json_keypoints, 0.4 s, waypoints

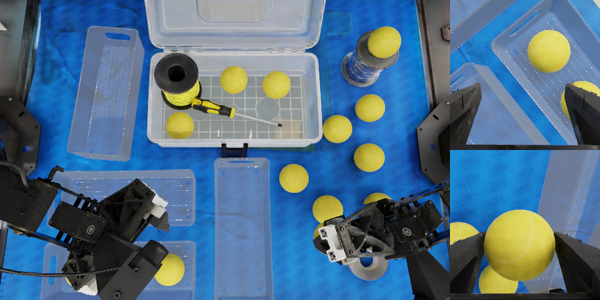R -163 -162 122, -22 42 -88, -22 86 47, 52. L -175 122 142, -26 -39 -88, -79 61 -3, 62. Camera -137 10 678, 20 0 -98, 1 -100 0
{"right": {"points": [-136.1, -212.3, 227.5, -154.9, -192.5, 105.2, -170.8, -130.7, 139.0]}, "left": {"points": [-143.6, 169.2, 248.3, -207.6, 147.5, 141.0, -142.7, 97.5, 143.7]}}

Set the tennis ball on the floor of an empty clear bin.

{"right": {"points": [-111.0, -162.8, 242.1, -144.4, -104.8, 137.1, -135.2, -56.1, 182.5]}, "left": {"points": [-115.7, 141.7, 262.7, -185.5, 71.8, 183.1, -105.7, 57.6, 168.2]}}
